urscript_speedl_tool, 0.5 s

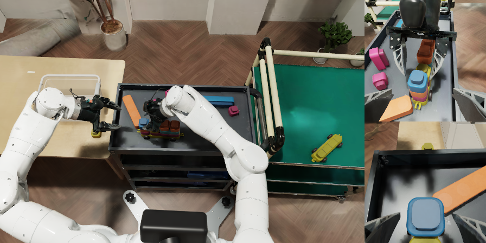R -126 995 504, -60 80 5, 6 -2 100, 57. L -226 901 472, 78 62 12, 13 4 -99, 67. Camera 1199, 2 89 45, 100 -3 0

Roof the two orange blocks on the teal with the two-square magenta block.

speedl(in_tool([0.012, 0.030, -0.058, 0.00, -0.26, -0.64]), a=5) # right
rq_move(39) # right
speedl(in_tool([0.000, 0.000, 0.000, 0.00, 0.00, 0.00]), a=5) # left
rq_move(23) # left
